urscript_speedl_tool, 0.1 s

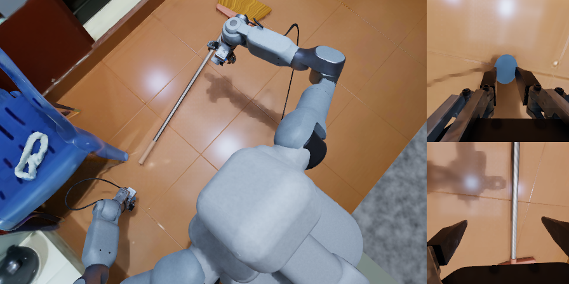R 25 1220 624, -19 97 15, -84 -24 49, 100. L -403 1387 -52, 4 99 11, 86 3 -52, 23. Camera 1435, 0 99 17, 100 0 0

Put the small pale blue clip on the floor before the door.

speedl(in_tool([0.000, 0.000, 0.000, 0.00, 0.00, 0.00]), a=5) # right
rq_move(0) # right
speedl(in_tool([-0.007, 0.012, 0.066, 0.02, -0.01, 0.03]), a=5) # left
rq_move(255) # left
